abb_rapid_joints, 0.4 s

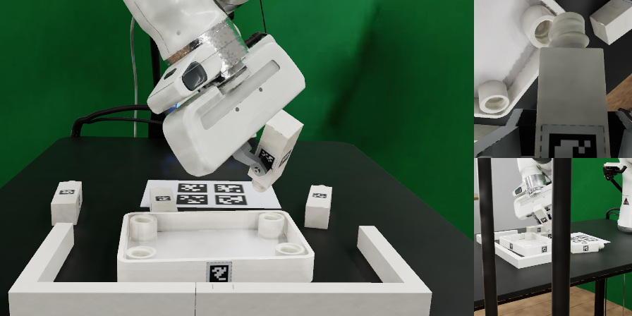R joints -22 20 17 -132 53 142 -44, 510 25 120, 6 57 -82, -61 67 42, 31. Camera 1151 -107 276, -96 14 -24, 13 99 3
MoveAbsJ [-21.8,20.4,17.5,-131.9,52.6,142.2,-43.8], vmax, fine, tool0;
g_MoveTo 31.0;

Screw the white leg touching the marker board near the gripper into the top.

MoveAbsJ [-28.4,25.4,23.8,-127.0,67.0,143.5,-74.3], vmax, fine, tool0;
g_MoveTo 20.7;
